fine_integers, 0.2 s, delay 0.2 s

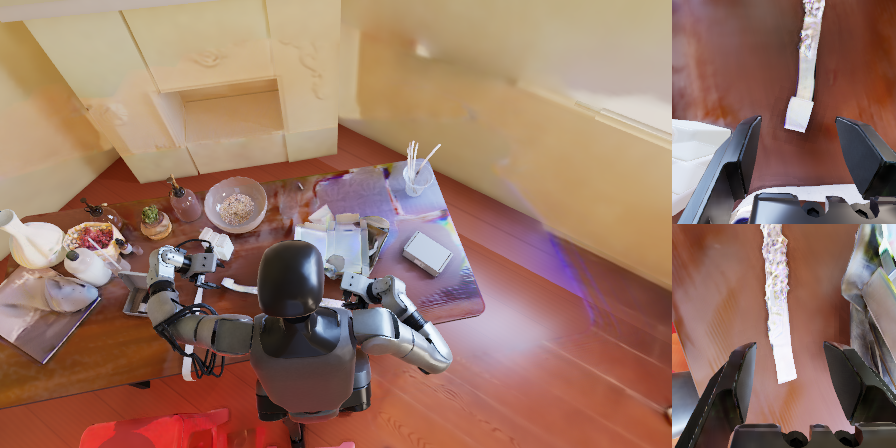R 161 -105 64, 17 61 -77, 96 -29 -2, 49. L 231 255 69, -1 -63 -78, -99 9 -6, 56. Camera -199 -44 1115, 49 -3 -87, -4 -100 1
16128,-10502,6401,-21108,-15499,-7443,4919,23107,25518,6856,17299,-19421,6728,5606

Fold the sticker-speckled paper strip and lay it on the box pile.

15991,-9470,5344,-20649,-16147,-7089,4788,23123,25291,6202,16418,-20110,6293,5044
